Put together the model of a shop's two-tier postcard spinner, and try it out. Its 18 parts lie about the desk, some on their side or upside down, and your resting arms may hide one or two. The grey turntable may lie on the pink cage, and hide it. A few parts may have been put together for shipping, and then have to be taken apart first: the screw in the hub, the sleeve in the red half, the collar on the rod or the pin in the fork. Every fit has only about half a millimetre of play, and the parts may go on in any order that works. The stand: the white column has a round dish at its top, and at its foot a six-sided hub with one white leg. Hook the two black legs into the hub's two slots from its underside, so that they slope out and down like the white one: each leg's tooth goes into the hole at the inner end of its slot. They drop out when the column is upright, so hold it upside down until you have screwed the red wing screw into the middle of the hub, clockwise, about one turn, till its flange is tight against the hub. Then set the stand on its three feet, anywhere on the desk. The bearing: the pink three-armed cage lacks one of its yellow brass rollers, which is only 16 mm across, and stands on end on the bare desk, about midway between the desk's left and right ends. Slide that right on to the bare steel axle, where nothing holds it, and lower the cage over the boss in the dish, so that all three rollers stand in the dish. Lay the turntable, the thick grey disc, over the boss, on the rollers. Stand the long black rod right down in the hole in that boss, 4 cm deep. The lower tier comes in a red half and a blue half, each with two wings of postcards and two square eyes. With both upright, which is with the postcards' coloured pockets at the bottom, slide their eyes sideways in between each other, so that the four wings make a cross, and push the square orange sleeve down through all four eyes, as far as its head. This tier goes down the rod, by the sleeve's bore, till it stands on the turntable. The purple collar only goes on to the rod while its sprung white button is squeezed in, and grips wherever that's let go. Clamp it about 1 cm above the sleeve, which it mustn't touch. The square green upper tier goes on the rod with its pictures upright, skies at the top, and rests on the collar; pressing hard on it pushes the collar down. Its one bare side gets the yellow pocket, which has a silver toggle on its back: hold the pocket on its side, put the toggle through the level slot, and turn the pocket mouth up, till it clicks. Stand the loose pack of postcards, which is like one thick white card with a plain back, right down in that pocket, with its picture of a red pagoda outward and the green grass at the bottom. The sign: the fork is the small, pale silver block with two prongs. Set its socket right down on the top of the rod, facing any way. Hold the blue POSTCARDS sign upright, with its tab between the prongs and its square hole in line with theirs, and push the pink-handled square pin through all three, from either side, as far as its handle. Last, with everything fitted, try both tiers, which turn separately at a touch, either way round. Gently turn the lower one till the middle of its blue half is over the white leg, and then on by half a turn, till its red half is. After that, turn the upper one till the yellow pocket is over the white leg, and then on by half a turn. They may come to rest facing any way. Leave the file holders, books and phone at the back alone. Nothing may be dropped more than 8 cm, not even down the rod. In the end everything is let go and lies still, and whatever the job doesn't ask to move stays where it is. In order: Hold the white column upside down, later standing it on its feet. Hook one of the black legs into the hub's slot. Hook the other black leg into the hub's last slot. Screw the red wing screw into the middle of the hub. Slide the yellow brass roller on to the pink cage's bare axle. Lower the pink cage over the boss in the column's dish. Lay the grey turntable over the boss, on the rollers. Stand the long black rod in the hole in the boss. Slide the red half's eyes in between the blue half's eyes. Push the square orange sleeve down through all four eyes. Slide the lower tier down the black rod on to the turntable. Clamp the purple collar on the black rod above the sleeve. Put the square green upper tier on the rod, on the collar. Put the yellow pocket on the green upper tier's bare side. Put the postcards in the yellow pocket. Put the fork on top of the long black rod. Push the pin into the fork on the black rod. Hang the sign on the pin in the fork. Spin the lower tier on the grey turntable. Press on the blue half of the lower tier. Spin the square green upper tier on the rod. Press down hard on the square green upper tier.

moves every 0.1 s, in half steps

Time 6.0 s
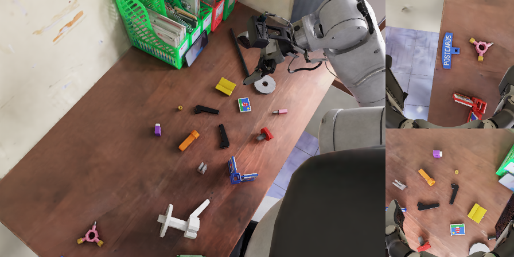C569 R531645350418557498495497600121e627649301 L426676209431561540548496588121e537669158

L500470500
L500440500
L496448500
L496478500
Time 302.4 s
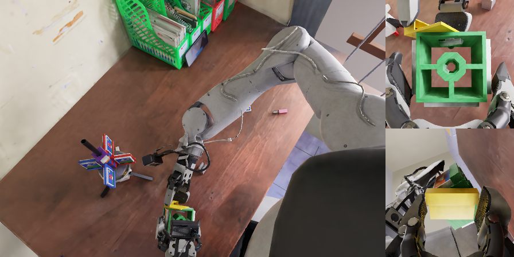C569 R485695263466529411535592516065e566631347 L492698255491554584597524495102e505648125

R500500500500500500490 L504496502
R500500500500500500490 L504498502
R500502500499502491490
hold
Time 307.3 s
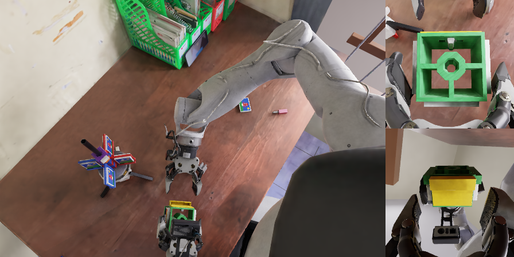C569 R492698270485542410597525496081e565628348 L493697256492553584597524494102e505648125

R499494510
R501496509
R501496509
R502496511
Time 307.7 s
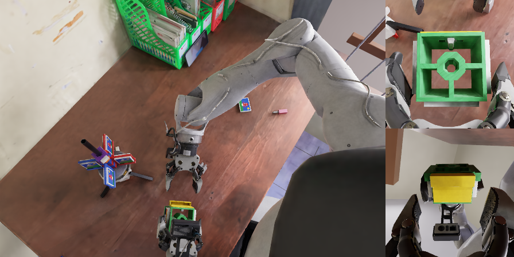C569 R493697271485542410597526496081e565627349 L493697256492553584597524494102e505648125

R501496509
R501496509
R501496509e498486504
R499496510e498486504
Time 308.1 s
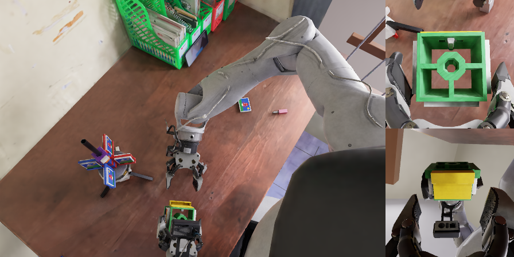C569 R493696273485542410597526496081e566626349 L493697256492553584597524494102e505648125

R502496511
R502496511
R502500508
R500500504
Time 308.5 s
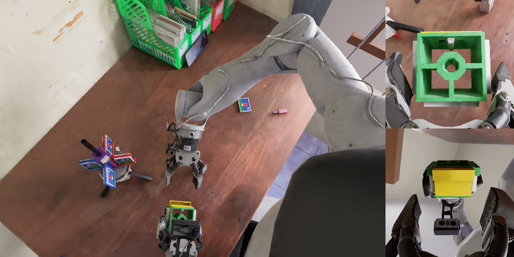C569 R493695274485542410596526496081e566625350 L493697256492553584597524494102e505648125

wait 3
R499502503500502500500e504500500
R496500505500506500500e509504499
R488500507499510498500e515510498
R481498512498514497500e520514497
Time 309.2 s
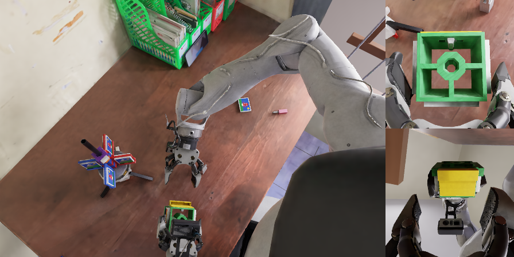C569 R491695276481542411596525491081e568626350 L493697256492553584597524494102e505648125

R478500518498520497500e526516496
R478500530497524495500e533516496
R479502539498526492500e539518495
R481504549499528491500e542516495
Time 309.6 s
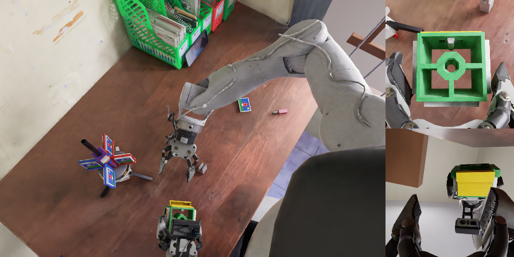C569 R486695283468542415594521475081e574629349 L493697256492553584597524494102e505648125

R485504559501528490500e546512495
R491506566503528489500e548508494
R497506575503530489500e549504496
R504508580504528488500e549498496
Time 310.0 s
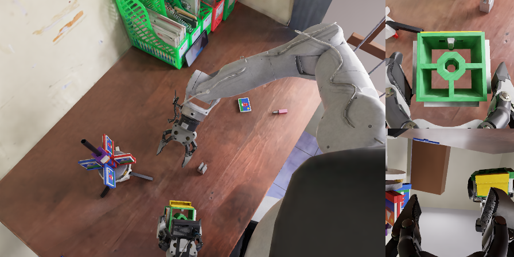C569 R483696297454547424589515456081e583630348 L493697256492553584597524494102e505648125

R511508583506526487500e546494495
R515504582508524486500e545490496
R520504579508522486500e540488496
R523500575506520487500e536484497
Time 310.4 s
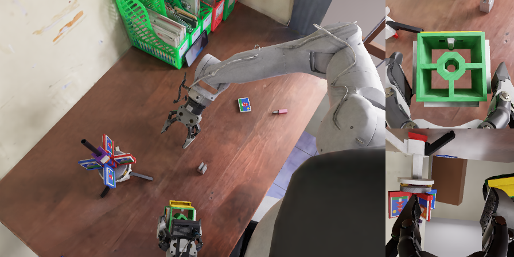C569 R486696314447555435581510443081e591628347 L493697256492553584597524494102e505648125

R525500567506516487500e531484497
R522500559507514489500e525484499
R520498551508512490500e521484499
R520498540506508491500e516486499
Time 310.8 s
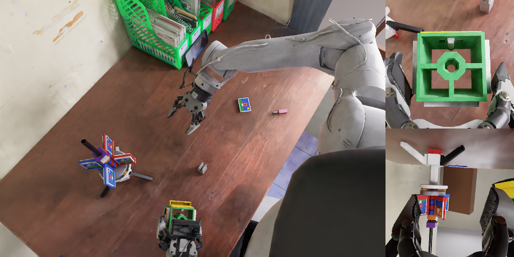C569 R490695326446562443576507436081e596625347 L493697256492553584597524494102e505648125

R514496527504504495500e512490500
R508498514e507494500
R506500506e503498501
R503502501
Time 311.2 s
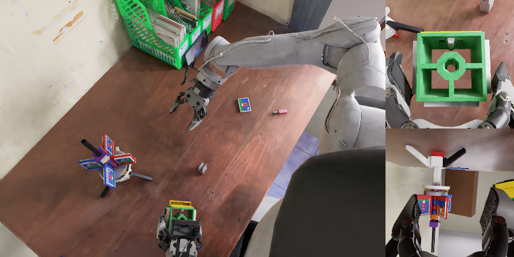C569 R491695328446563444576507435081e597624347 L493697256492553584597524494102e505648125

hold
hold
hold
R500502500502502499500e502502499
R501508497501504497500e505508497
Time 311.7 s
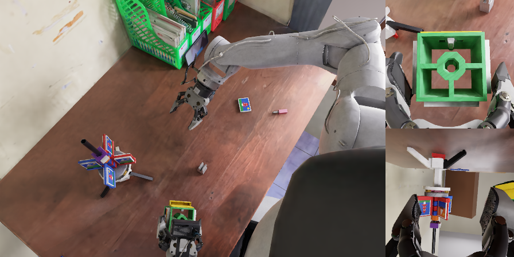C569 R491695329446564445575507434081e598625347 L493697256492553584597524494102e505648125

R504512491498506497500e511516491
R507518493498510497500e518524484
R514524496499514494500e529530478
R524530501499520491500e536534471
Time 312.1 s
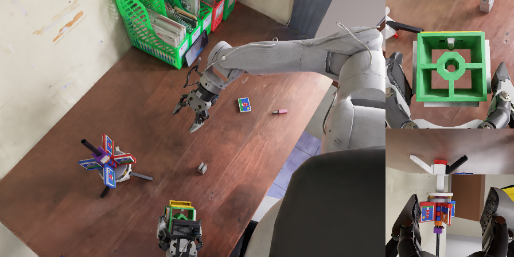C569 R493699328444566450570504428081e601629343 L493697256492553584597524494102e505648125

R537534510500524488500e546532465
R556536522499528484500e555528457
R572538538502532480500e562520452
R592538551504534476500e569510448
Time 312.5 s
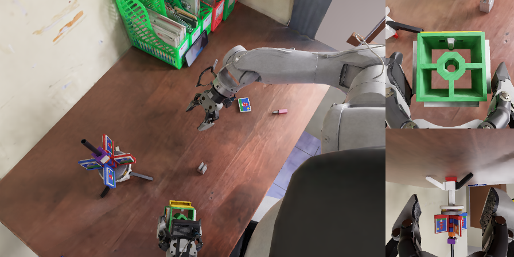C569 R505706335444574463554498416081e612634335 L493697256492553584597524494102e505648125

R614536559507534472500e571498444
R633530568509536469500e575486442
R644522571511536468500e572476442
R650512568512534467500e567468445
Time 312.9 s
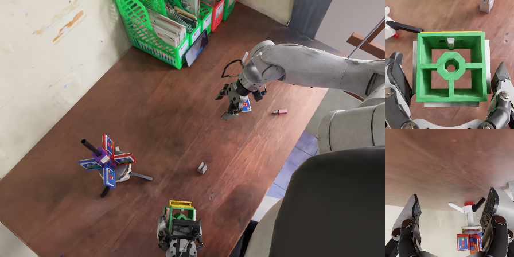C569 R531711349455587481531496405081e626631324 L493697256492553584597524494102e505648125

R650500561512530467500e558462450
R640492552512526469500e548460456
R619486542509522473500e539462464
R591486529508516479500e526470474
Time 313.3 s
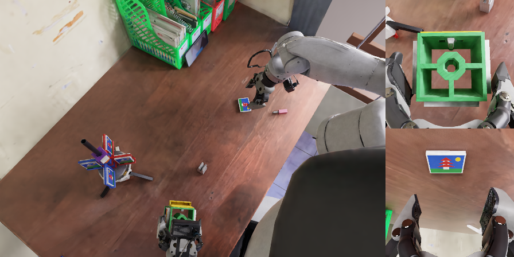C569 R557710359471596494514499401081e634625317 L493697256492553584597524494102e505648125

R554488519506508487500e516480483
R523494507501504494500e507492493
R506498501
hold
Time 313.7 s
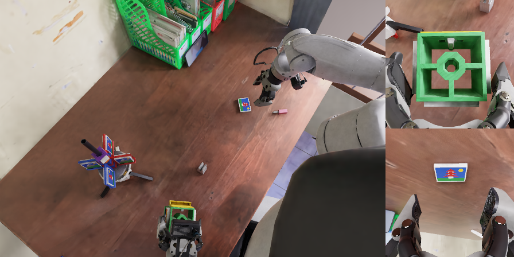C569 R562709360475597497511499401081e636623315 L493697256492553584597524494102e505648125

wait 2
R497510499
R493522500
R490528499
R488528500
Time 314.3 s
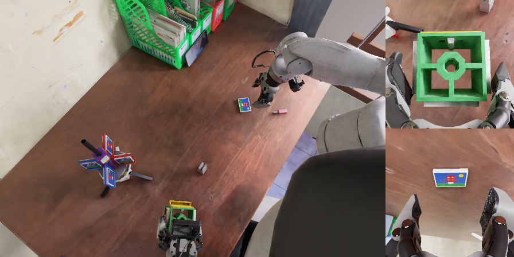C569 R561713360475597497511499401081e635624316 L493697256492553584597524494102e505648125

R488530500
R487530498
R487528498e489500516
R488522500e491498515
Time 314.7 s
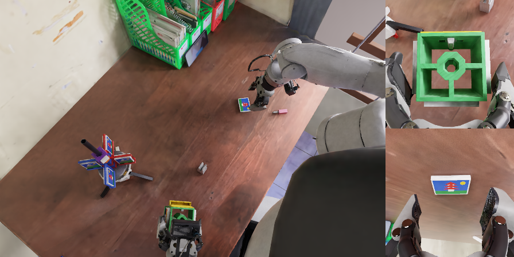C569 R559718360475597497511499401081e633626318 L493697256492553584597524494102e505648125

R493524500
R493528500
R490526499
R491520501
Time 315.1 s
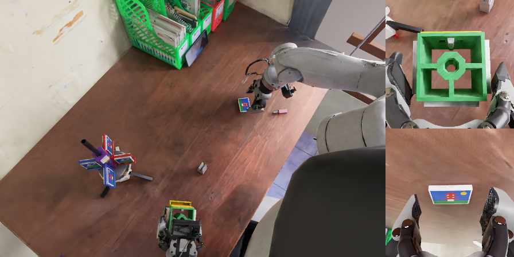C569 R558724360475597496511499401081e631627320 L493697256492553584597524494102e505648125

R491516501
R494510501
R496506500
R497504502503500501460
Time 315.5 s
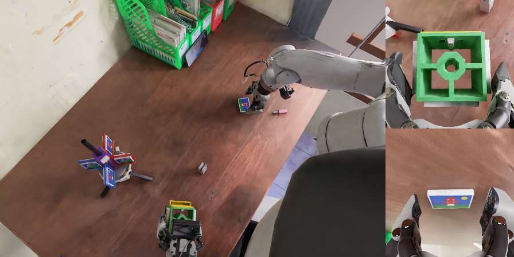C569 R557725360475597497511500401075e630627321 L493697256492553584597524494102e505648125

R497502502503500501460
R497500499500500500460
R496498498498500501460
R496500498498500501460
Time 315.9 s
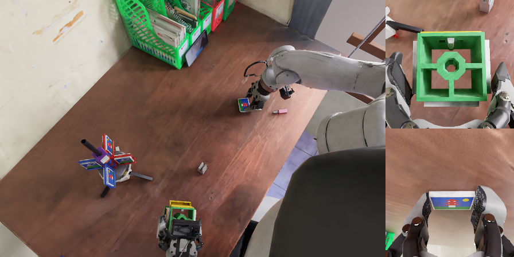C569 R557726360475597497511500401055e631627321 L493697256492554584597524494102e505648125

R498500501500500500460
R498452501
R500404500
R499428503
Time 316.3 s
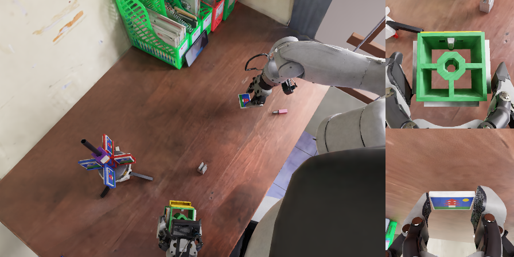C569 R556715360475597497511500401055e632625320 L493697256492554584597524494102e505648125

R504476502
R506500499
hold
hold
L498506501496500493490e506508506
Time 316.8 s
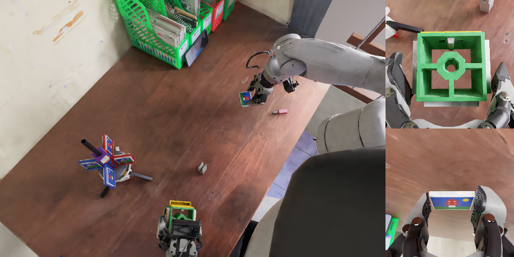C569 R557714360475597497511500401055e633624319 L493698256492554584597523494102e506649125

L497518499490498476490e523524514
L496518500490494464490e539536521
L494512499494494471490e537530517
L496502500499496487490e520516509
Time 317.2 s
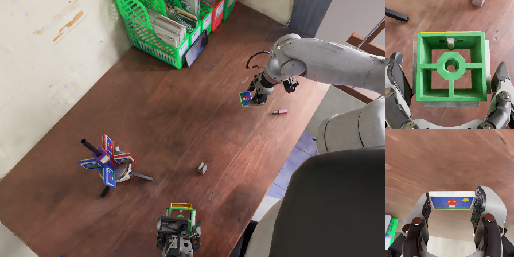C569 R557714360475597497511500401055e633624319 L493701255502560580600504495102e511653128

hold
hold
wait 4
R497502499502498499490e498500501
R491506501505494497490e495502508
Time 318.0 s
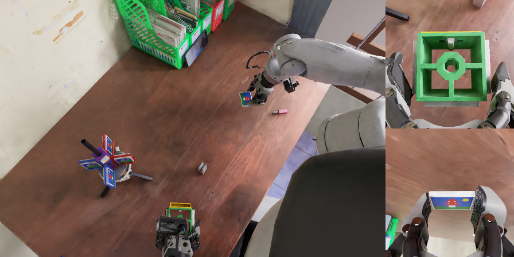C569 R557714360476597498512501401055e633624320 L493701255502560580600503495102e511654128

R482510502509488495490e487504517
R470512504515482493490e479504527
R459512509521476492490e473504536
R448510511524470490490e465502543
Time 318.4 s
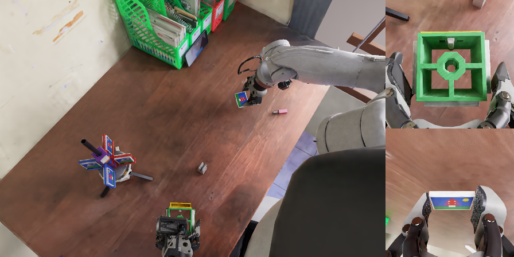C569 R552717362482598507525511404055e629624325 L493701255502560580600503495102e511654128

R437504515531464490490e458500549
R428498521537460491490e453496553
R419488521540458492490e446492554
R411476527545454493490e442486554
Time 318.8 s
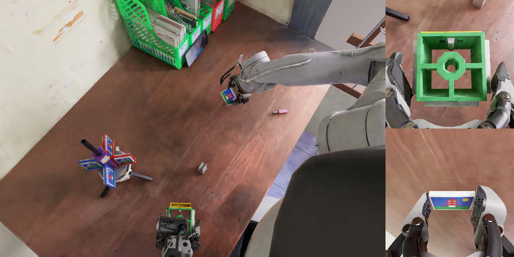C569 R539715368484594529551533421055e620623335 L493701255502560580600503495102e511654128

R402464527550452497490e439480554
R394450523552450501490e436472553
R393438517553448503490e436464549
R389428510555446506490e436456544
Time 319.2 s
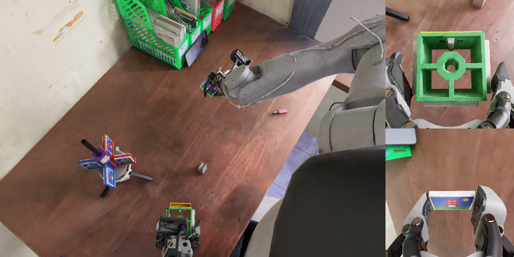C569 R518705373468577555572557461055e607617344 L493701255502560580600503495102e511654128

R393420498555444509490e437450539
R397414486553444510490e440444532
R406416473548446510490e441442527
R418424459545446508490e450446519
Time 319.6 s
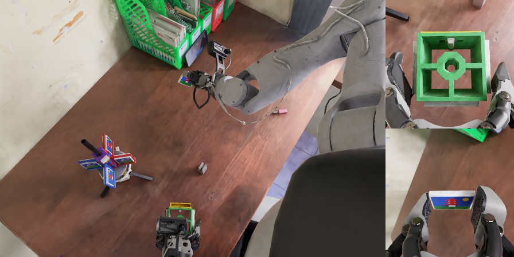C569 R498687370440551562572568513055e596607350 L493701255502560580600503495102e511654128

R432426455540450508490e455440514
R439420455541450510490e457434510
R455430453536454509490e464438503
R471444452529460506490e469442500
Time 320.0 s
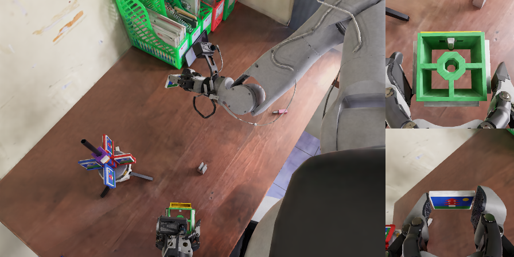C569 R487673360418532548556563553055e588596352 L493701255502560580600503495102e511654128

R480452456524464504490e475448497
R486462462521470504490e481456495
R493470469517476501490e483464496
R497480476512482500490e488472496
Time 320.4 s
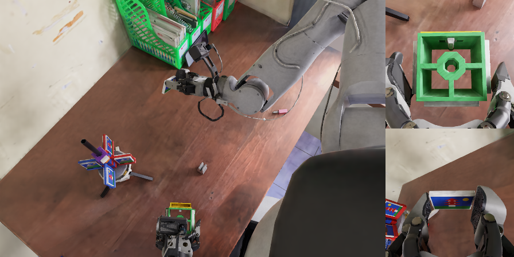C569 R484666353410524535543556571055e584588352 L493701255502560580600503495102e511654128

R498488485507490500490e493482497
R499494494e497494499
hold
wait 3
R497496502503496501490e496496500
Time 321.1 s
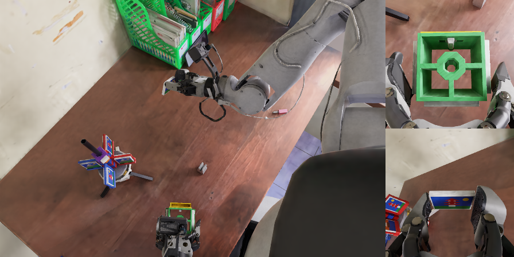C569 R484665351408523533540555574055e583586351 L493701255502560580600503495101e511654128

R492492502512490500490e485488498
R483486503525482499490e470478497
R474482495535472500490e452470494
R462482481542460500490e434466491
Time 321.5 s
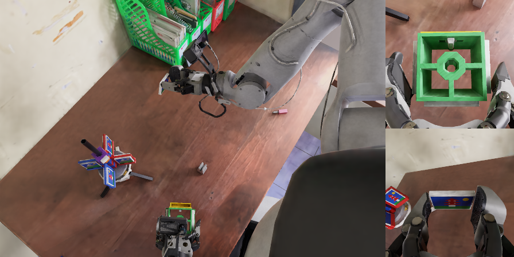C569 R480661349404517521526539588055e576581350 L493701255502560580600503495101e511654128

R455488457548450498490e416464486
R450500430550440497490e400470479
R452516398547428497490e386478471
R463534370542418495490e378490462
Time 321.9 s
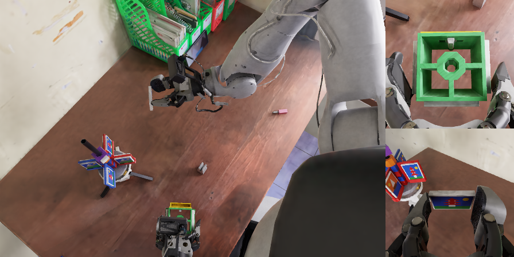C569 R471661332403517481482507598055e557576346 L493701255502560580600503495101e511654128

R477554345536412494490e374504455
R499568330531410493490e374520448
R524580321524408493490e379532441
R548584322516408492490e387544435
